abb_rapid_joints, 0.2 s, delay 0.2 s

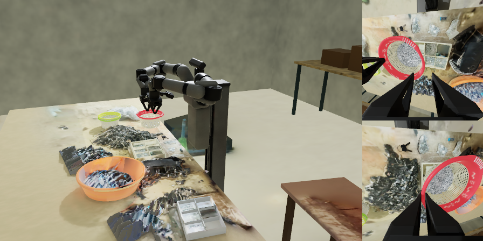R joints -60 73 -43 -137 0 -38 -82, 341 -73 220, -1 22 -97, 2 97 22, 8. L joints -65 77 -40 -134 9 -42 -84, 340 88 265, -1 -23 -97, -1 97 -23, 39. Torso joints 600. Base. Camera 763 1767 834, -31 -89 -34, -94 33 0
T_ROB_R: MoveAbsJ [-60.0,73.3,-43.2,-137.2,-0.3,-37.6,-81.5], vmax, fine, tool0;
T_ROB_R: g_MoveTo 8.1;
T_ROB_L: MoveAbsJ [-64.7,76.5,-40.3,-134.5,9.0,-42.3,-84.4], vmax, fine, tool0;
T_ROB_L: g_MoveTo 39.2;
Set_torso [600.0];
Set_base [0.0,0.0,0.0];

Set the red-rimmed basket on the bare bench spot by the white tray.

T_ROB_R: MoveAbsJ [-60.0,73.3,-43.4,-137.2,-0.5,-37.6,-81.5], vmax, fine, tool0;
T_ROB_R: g_MoveTo 0.0;
T_ROB_L: MoveAbsJ [-64.3,76.5,-40.3,-134.7,7.9,-42.1,-83.9], vmax, fine, tool0;
T_ROB_L: g_MoveTo 39.6;
